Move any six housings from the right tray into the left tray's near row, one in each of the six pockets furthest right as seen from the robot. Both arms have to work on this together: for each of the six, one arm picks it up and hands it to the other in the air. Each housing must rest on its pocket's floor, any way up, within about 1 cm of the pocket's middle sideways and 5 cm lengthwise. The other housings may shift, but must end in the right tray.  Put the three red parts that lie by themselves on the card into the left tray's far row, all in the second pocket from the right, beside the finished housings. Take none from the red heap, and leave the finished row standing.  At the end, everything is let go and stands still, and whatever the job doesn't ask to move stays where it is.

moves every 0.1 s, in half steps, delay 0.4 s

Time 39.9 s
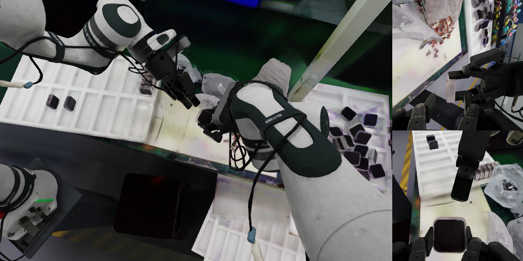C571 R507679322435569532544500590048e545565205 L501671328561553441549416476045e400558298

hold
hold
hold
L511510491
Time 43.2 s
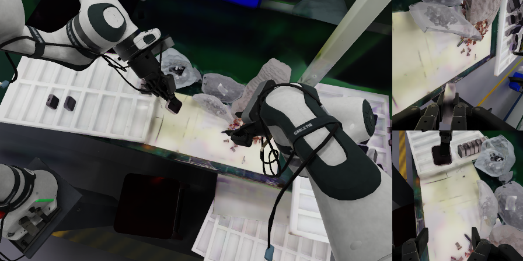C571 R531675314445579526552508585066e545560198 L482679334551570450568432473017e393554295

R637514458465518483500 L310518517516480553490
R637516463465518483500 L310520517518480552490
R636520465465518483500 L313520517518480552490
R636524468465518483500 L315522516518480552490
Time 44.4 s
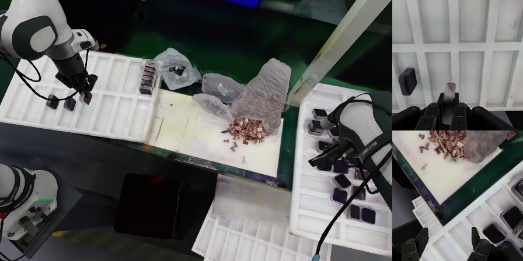C571 R593679289478597493580523556066e553564199 L406693349498597475599498483017e373548284

R592568485475510489500 L491544491
R566580491480506493500 L495546491
R537582496486502496500 L499544489
R520578498490500499500 L503544489
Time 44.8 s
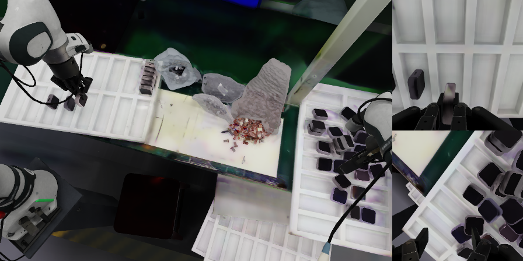C571 R613681282485597479587523543066e559571205 L401697349497597476599499485017e373548286

R511556503493500499500 L503530489
R512538509 L503518489
R513524511 L501508490
R513520511 L501502493
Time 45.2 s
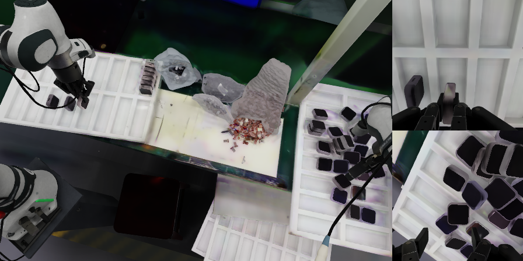C571 R622690279488595472590523537066e563578210 L400703349496597476599500485017e377549290

R512520509 L501500493
R511520508 L501500493
R508520507 L499500494
R506516506 L497500495
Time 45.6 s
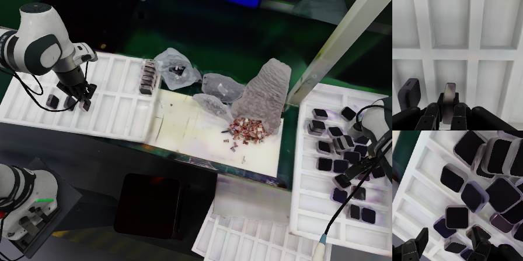C571 R622693278487595470590524536066e564581211 L401706349496597476599500484017e379550293

R504510503 L495500496
L496498497
R502496499
R499494498
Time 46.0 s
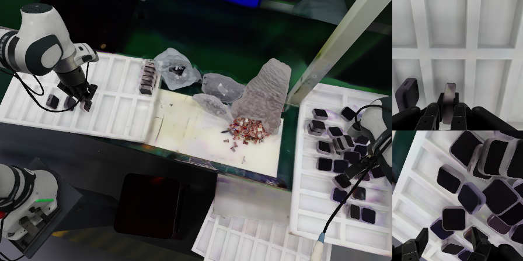C571 R623695279488595470590523537066e565582212 L401706348496597476599500484017e379550293

R498494497
R495496496
R495496496
R495496496
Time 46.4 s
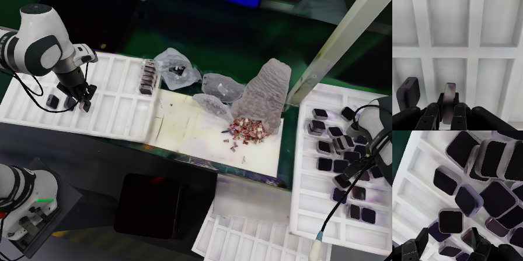C571 R624697280488595470590523537066e565584213 L401707348496597476599500484017e379550293

R495496496
R495496496
R496496497
R496496497
R496496497
R497498499
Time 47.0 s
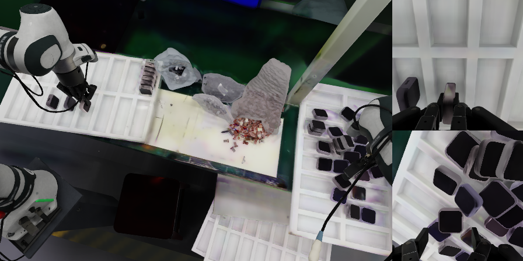C571 R624696280488595469590523537066e565584213 L401706348496597476599500484017e379550293

hold
hold
hold
hold
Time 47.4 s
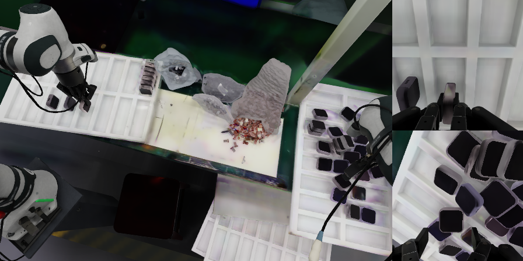C571 R624696280488594469590523537066e565584213 L401706348496597476599500484017e379550292

R495518491 L498510501
R493536483 L498518501
R494546481 L498522501
R497552483 L499526503
R503546489 L499524503
R507540492504500495500 L500524504
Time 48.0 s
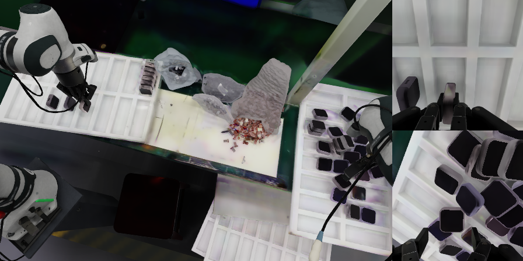C571 R623697279488594469590524537066e565584213 L401706348496597476599500484016e379550293

R510534497504500495500 L502520503
R511532499504500495500 L503516505
R511532499504500495500 L503512505500502500530
R511532499504500495500 L505510504500502500530
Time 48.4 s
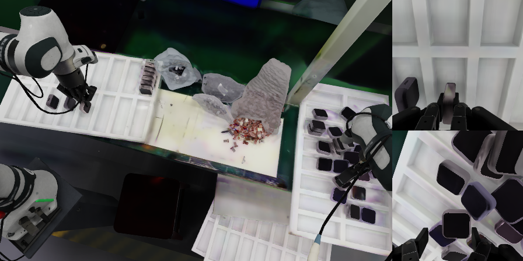C571 R621702276487594468589526537066e565584213 L400708347496597476599500484016e379551293

R513528499504500495500 L505510504500500500529
R515522503504500495500 L505510504500500500520
R514518504 L505510504500500500511
R511518503 L502510503
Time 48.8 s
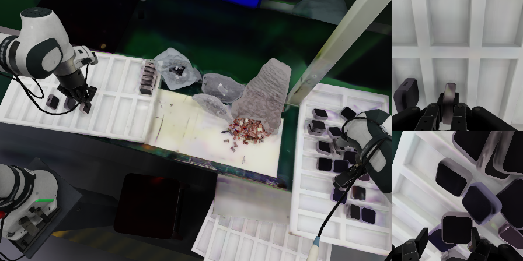C571 R620705275487594468589525537066e565584213 L400709347496597476599500484021e380551294

R511516503 L502506503
R511516503 L502504503
R511514503 L501500506
R509508504 L500498504
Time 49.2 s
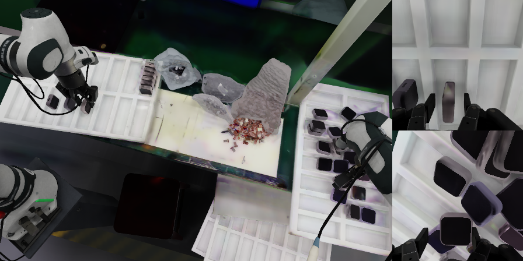C571 R621706274487594468590525537066e565584213 L401709347497597476599500484046e380551295

R507504505 L499498503
R505502504
R502500503
R502500503
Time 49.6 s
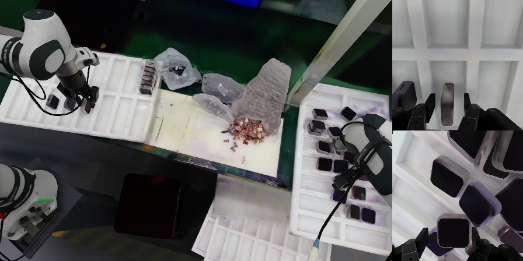C571 R622708274488594469590523537066e566584213 L401710348496597476599500484046e381551295

hold
hold
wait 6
R498500501500500500460 L500480500
R497498499500500500460 L501464502
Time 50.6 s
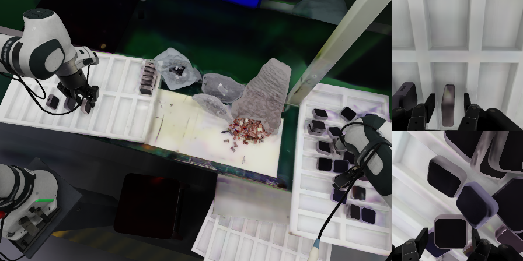C571 R622709274489595470590523538066e566584213 L401710348496597476599500484046e381552296

R497498499500500500460 L503430505
R497498499500500500460 L504402511
R497498499500500500460 L519384510501502497500
R497498499500500500460 L535380506501502493500
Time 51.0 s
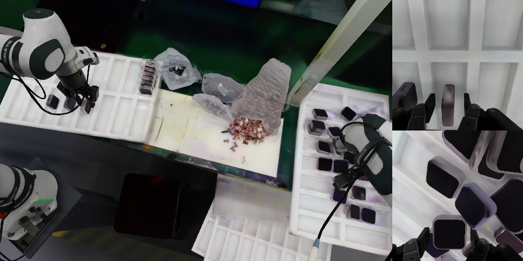C571 R622709275489595470590523538058e566584213 L401710348496597476599500484046e381551295

R499478503500500500460 L570402491497504486500
R499458507 L601426476495504482500
R502430515 L629450465492506477500
R503406521 L641466461490510474500
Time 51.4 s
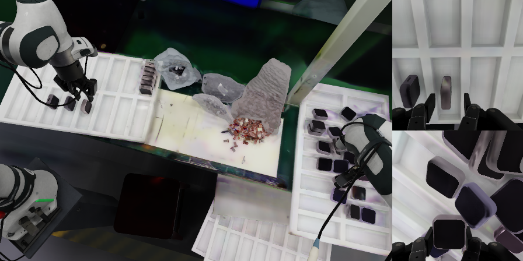C571 R623709275489595470590523538048e566584213 L403699349498597475598497483046e376549289

R478384538503496505490 L643472461489512472500
R453372551509492509490 L642474467489512472500
R400398558520484516490 L639476470490512474500
R357428559529478523490 L640480472490512474500
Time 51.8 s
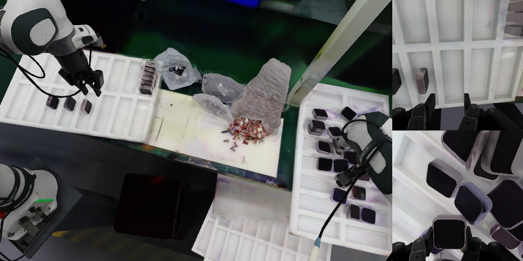C571 R623705277489595471590522538048e565584213 L418688347508596472597487481046e372547282

R324458550536474528490 L643482473488512475500
R313476542539472529490 L643482473488512475500
R311482534542472527490 L644484475488512475500
R315480530542472527490 L644484475488510475500
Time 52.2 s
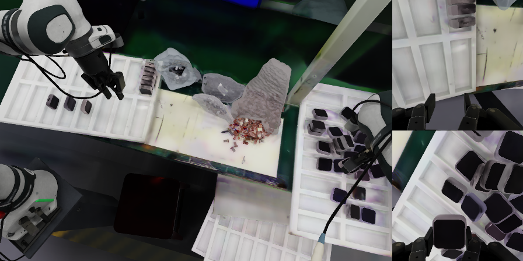C571 R618690286488596476588521543048e563579210 L439683341521592467593470477046e376548282

R319476528544472526490 L644484475490510474500
R321474529544472526490 L644484475490512474500
R326474528544472526490 L644486475490512474500
R328476527544472526490 L644486475488512475500
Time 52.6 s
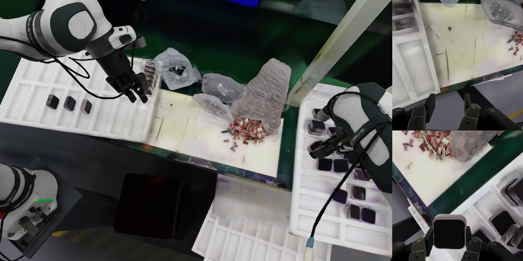C571 R591686298477597491578523558048e557571206 L461679336533586461585455474046e381549285

R331478530545472523490 L645486476488512475500
R332478532545472523490 L645488476487512473500
R338478533544474521490 L640490479490510474500
R342480533542474522490 L635492480491510475500
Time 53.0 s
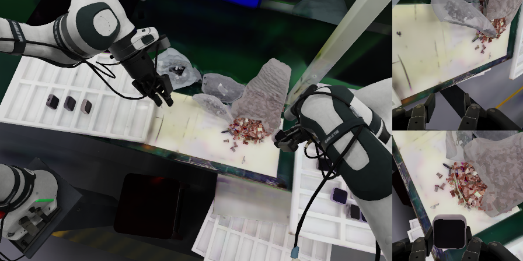C571 R564684306464593507565519573048e551565202 L482674330543578455576441472046e389551289

R375482526535480517490 L609496485492508482500
R405488519530484513490 L585500489493506488500
R450496509520492507490 L554504498496504493500
R483500503512496505490 L529506502
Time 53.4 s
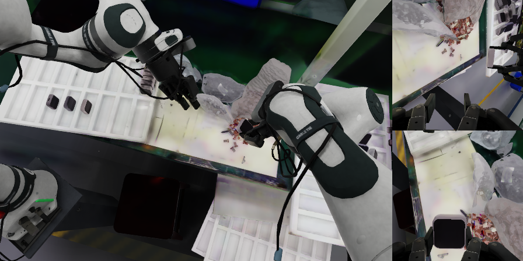C571 R537681314450584520551510585048e548563201 L502671326552568449565429472046e397555293

R501504497508500502490 L514508504
R507502496506502503490 L505508502
R505502497505502502490 L503506501
R503502496 L503506501
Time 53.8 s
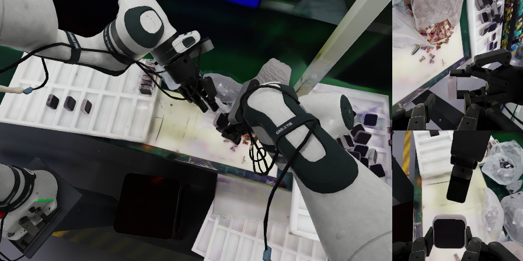C571 R521679318443578525543502590048e547563201 L514669324556562445558424472046e402559296

R500502496 L503506501
R500500496 L501504502
R500498496
R501498497
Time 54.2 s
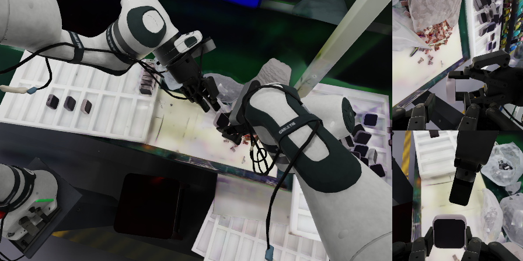C571 R522679318442577527543501590048e547563201 L515670324556562445557423472046e403559297

R501496497
R501496497
R501496497
R501496497
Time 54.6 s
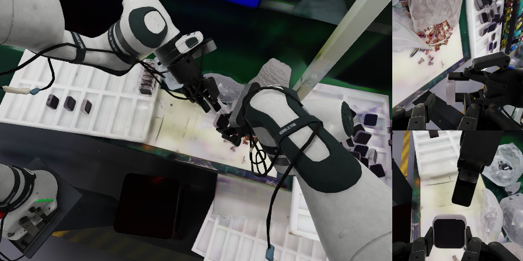C571 R521680318442577528544500590048e547563201 L516670324555562445558423472046e404560297

hold
hold
hold
hold
hold
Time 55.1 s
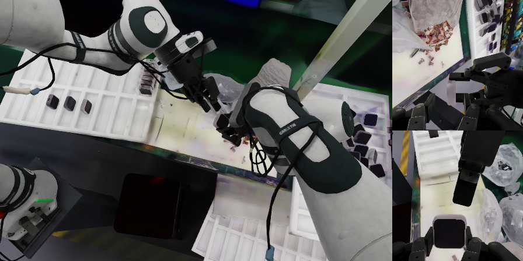C571 R522679318442577528544500590048e547563201 L516670324555562445558423472046e404560297

hold
L510512490501500502500
L523522483503500505500
L532534475504500507500
L541544475505500509500
L539546480506500506500
L535544485505500504500
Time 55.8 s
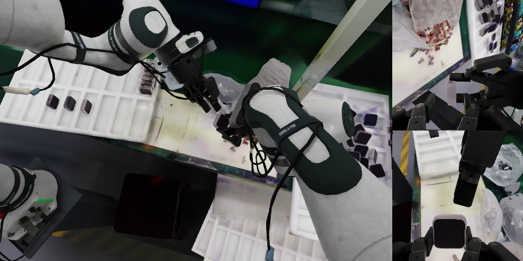C571 R522679317443577528544500590048e547562201 L516670323555562444558424472046e405560297

L525532495
L516522505
L512512509504496500460
L509508511504496500460
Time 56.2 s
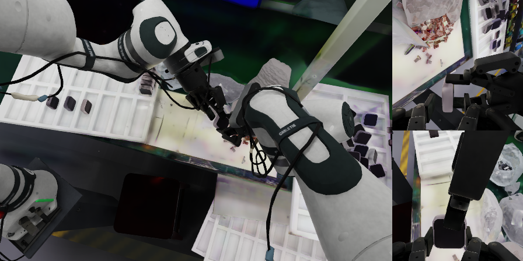C571 R522679317443577528544500590048e547562201 L520674318553564444560425471046e408561297

L508508510504496500460
L507506505502498499467
L504504503500498500477
L503504501500500500483
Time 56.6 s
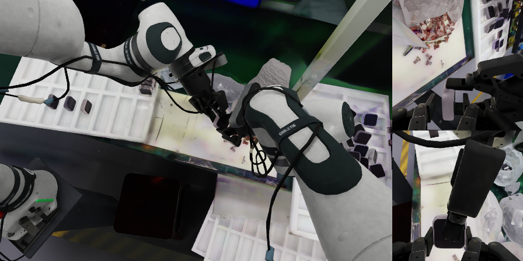C571 R522679317443577528544500590048e547562201 L522677318552565444561426471038e410563297

R498500501499500503519 L501502502500500500483
R497498502499500503519 L501502502500500500483
R497498502499500503519
R497498502500498500512
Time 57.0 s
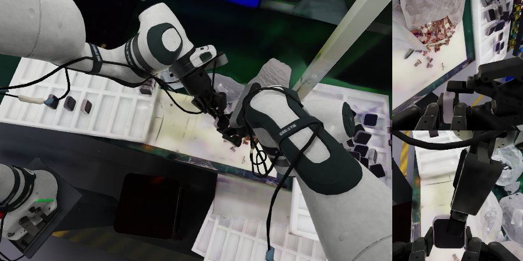C571 R522679317443577528544500590048e547562201 L522677318553565446561426470017e410563297

R505488497 L484482509
R514478492 L468464516
R541468479497498495500 L422458528502498508490
R568464466497498490500 L377454534504496516490
